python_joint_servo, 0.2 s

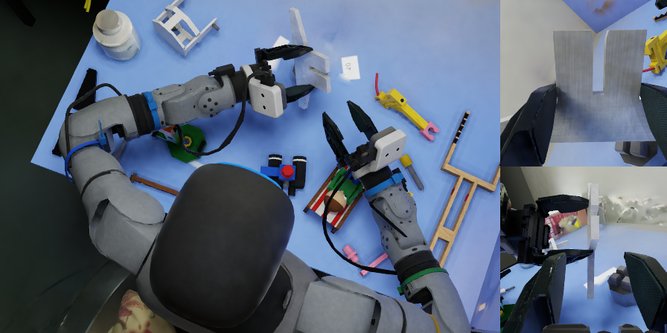R joints -18 -52 44 -9 63 -22 18, 293 -63 160, 65 76 6, 75 -62 -24, 44. L joints -45 56 -57 -5 -12 -6 2, 343 9 161, 62 -78 -10, -57 -36 -74, 60. Camera -14 -32 1008, 20 8 -98, 36 -93 0
right.servo_j([-0.311, -0.902, 0.770, -0.157, 1.106, -0.382, 0.310])
right.gripper.move(0.044)
left.servo_j([-0.784, 0.979, -0.996, -0.094, -0.204, -0.106, 0.035])
left.gripper.move(0.060)

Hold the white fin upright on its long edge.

right.servo_j([-0.303, -0.904, 0.768, -0.170, 1.114, -0.383, 0.313])
right.gripper.move(0.045)
left.gripper.move(0.019)
